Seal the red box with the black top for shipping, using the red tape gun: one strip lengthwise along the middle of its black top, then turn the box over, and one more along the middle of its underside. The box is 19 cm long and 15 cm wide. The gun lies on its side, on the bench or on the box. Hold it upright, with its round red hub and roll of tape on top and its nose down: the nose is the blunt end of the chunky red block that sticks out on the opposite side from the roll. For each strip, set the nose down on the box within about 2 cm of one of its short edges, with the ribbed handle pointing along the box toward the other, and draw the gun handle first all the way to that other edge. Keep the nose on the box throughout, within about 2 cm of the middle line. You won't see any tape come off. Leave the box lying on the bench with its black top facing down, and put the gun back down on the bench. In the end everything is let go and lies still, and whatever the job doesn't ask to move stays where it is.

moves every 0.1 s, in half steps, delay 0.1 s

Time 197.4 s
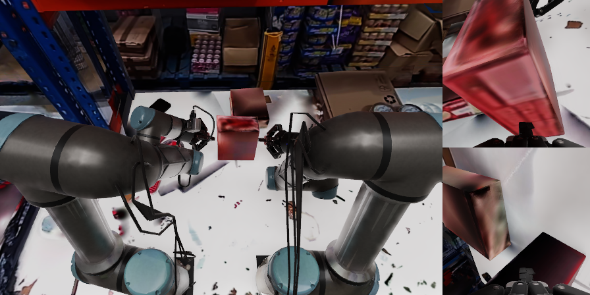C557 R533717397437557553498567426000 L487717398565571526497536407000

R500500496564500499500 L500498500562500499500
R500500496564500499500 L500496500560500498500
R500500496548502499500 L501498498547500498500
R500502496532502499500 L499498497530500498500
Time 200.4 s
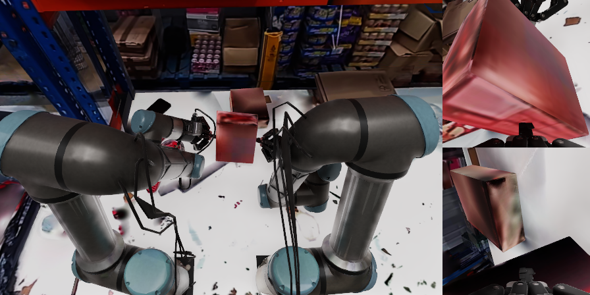C557 R529714395443551565491574434000 L489715399567570526489544411000

R476498464439524512500 L488492500438526509500
R474502463440524515500 L488496498440526510500
R473506465440524515500 L488500498439524512500
R473508467440524518500 L488506498438524514500
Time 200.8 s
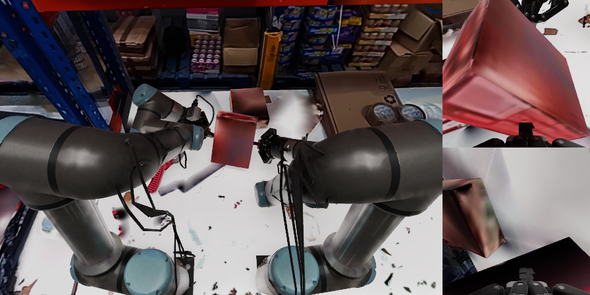C557 R526715391447565555481554418000 L488715399565576500477519404000

R473512467440526518500 L488510498439524517500
R471514466441526520500 L488514498440524518500
R470518468443526521500 L487518500441526520500
R470520468444524524500 L488522498443526521500
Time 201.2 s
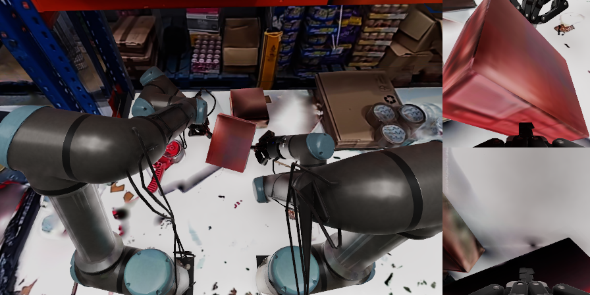C557 R524717387447573543468530410000 L486717399558577474467492406000

R471522470445524525500 L489524499443524521500
R471524473447522526500 L491528500446524523500
R473526474450522525500 L493530501446522523500
R475532475450522525500 L495532502450522525500
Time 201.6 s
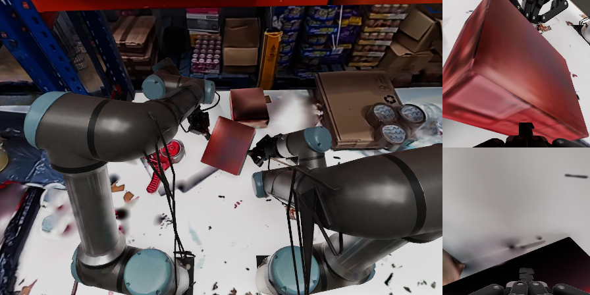C557 R520720383443576531457505410000 L484720399547573450460467414000

R477534476452522526500 L495532502452522526500
R477534479453522527500 L496534503453522527500
R479534480455520528500 L498534504456522526500
R482532483462518525500 L499534502463518523500
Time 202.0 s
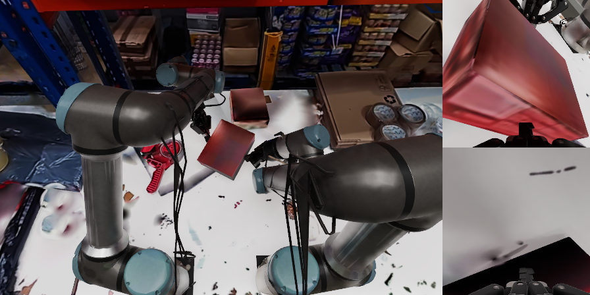C557 R518724380438575520450482415000 L483724399534565432458446427000

R484532487468516521500 L501534503466516520500
R487528491477512517500 L501530503475512516500
R489526494482510513500 L501528503480508512500
R492522498488506509500 L502524501486506508500
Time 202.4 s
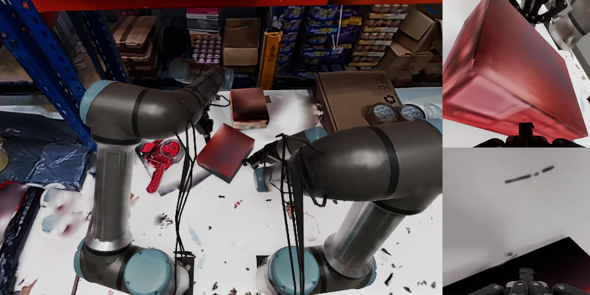C557 R516728377432572514447465423000 L483728399524557421458433439000

R494518499493504505500 L502520501493504505500
R498514499 L501516503495502504500
R504510497 L497512505
R511506492 L490510510
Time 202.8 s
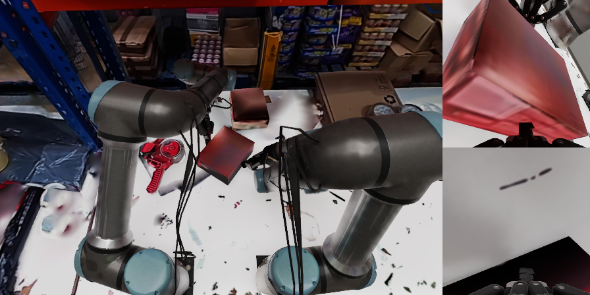C557 R515731377430571513446460426000 L483730399520554418459429443000

R519504485 L482506516
R522492485 L479496518
R523482483 L477484517
R520468484502500501540 L480476516500500500540
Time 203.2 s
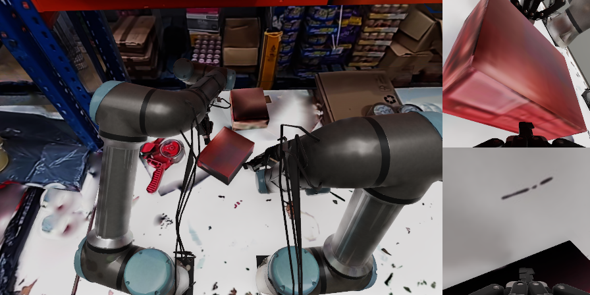C557 R517732376430571512446460426000 L481731401520554418459429443000

R519460485502500501540 L481470515500500500540
R519458485499492502540 L482466516502500501540
R519458485498486504540 L482464516504498502540
R521460486493470508540 L484464521514498512540
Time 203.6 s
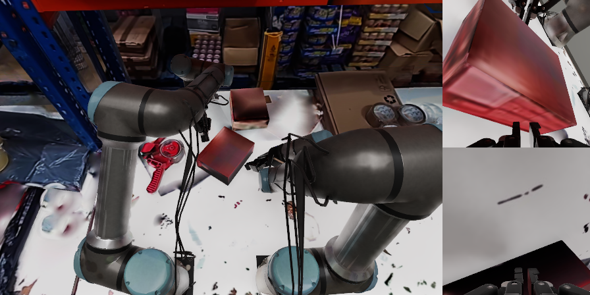C557 R520728374430570512447459426017 L479728402520554418459428443021

R522462485490458510540 L487464525522496523540
R517472489491464509540 L491470525525496525540
R511478492493472508540 L493476521523496524540
R507484495497484505540 L498482517521496520536
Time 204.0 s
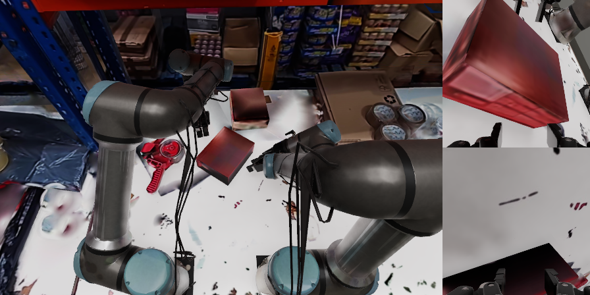C557 R522724372427568499459455421052 L478724405517560422465430438059

R504490497499492502530 L497486514516498518522
R502492501502496501515 L498488512515498515508
R502494501502498501508 L499490511511498513507
R499496502 L500492509510498510500
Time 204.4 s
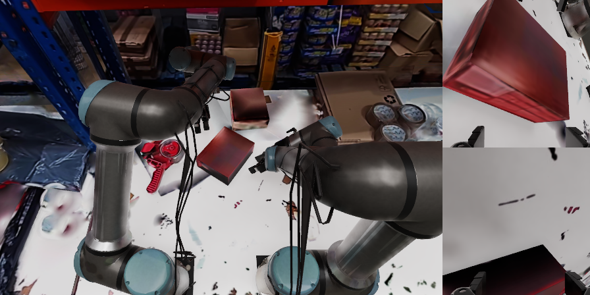C557 R523723371426567494464453419085 L477722406512567427471432433087

L500492509509498509500
L498492508509498509500
L498492508509498509500
L498492508509500509500
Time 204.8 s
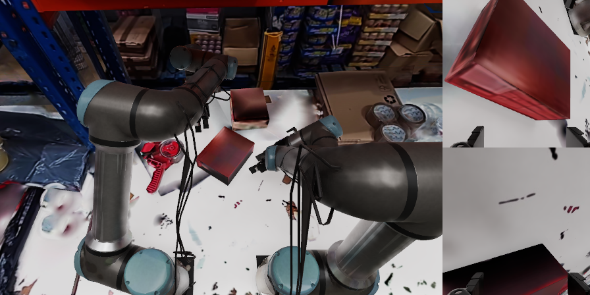C557 R523723372426567494464454419087 L477721407510570429474433430087

L499492506509500509500
L499492506509500509500
L499492506507498508500
L501494507508498507500
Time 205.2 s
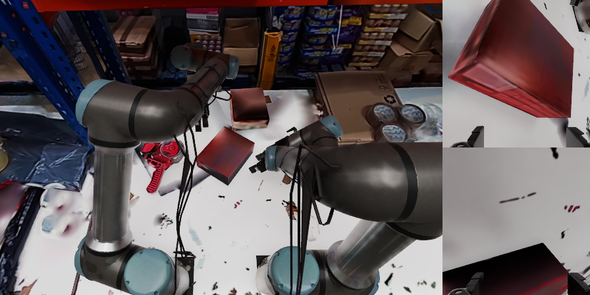C557 R523723372426567495464454419087 L477721408507573432477435428087

L500494509508498507500
L500494509510498507500
L499494506508500507500
L500494504506500506500
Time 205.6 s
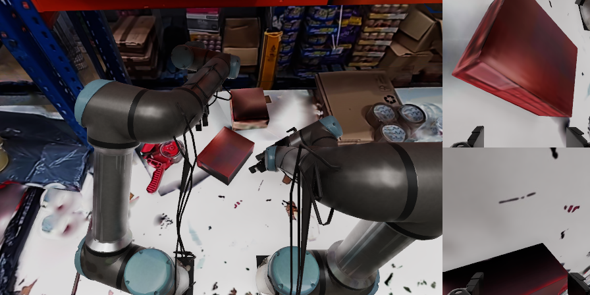C557 R523723372426567495464454419087 L477720409506575434479436426087

L500496504
L501496503
hold
hold
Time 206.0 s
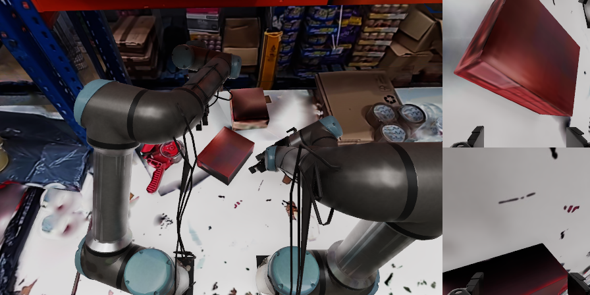C557 R523723372426567495464454419087 L477720409504576435480437425087

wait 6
R506500501
R520500504
R543500510504500500500
R570498513509502500500
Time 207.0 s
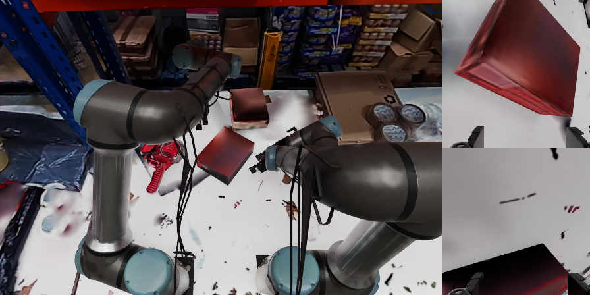C557 R523723372426567495464454419087 L477719409504576436481437425087

R599498515512502500500
R627496514515502501500
R653494508518502501500
R675490500521502503500
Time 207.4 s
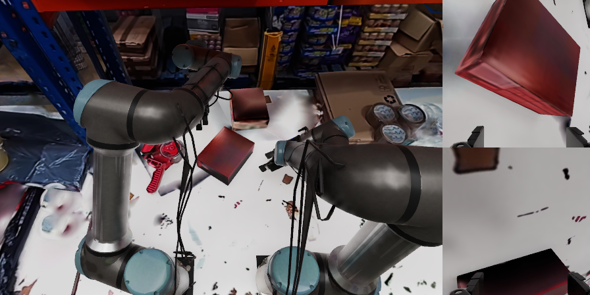C557 R534722374426567498464458417087 L477719409504576436481437425087

R694486487525502504500
R706482473527502505500
R714476455528502506500
R714470437531502506500
